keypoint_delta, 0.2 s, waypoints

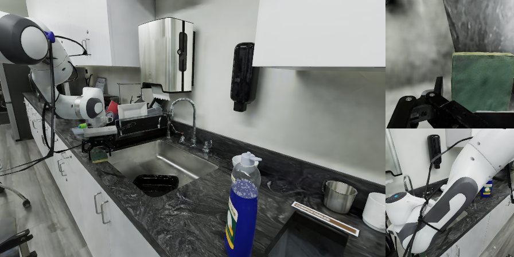R -451 428 886, 0 100 0, -86 1 -51, 87. Camera 437, 1 28 96, 100 -3 0

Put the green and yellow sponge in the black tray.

R500497498502501503495500498
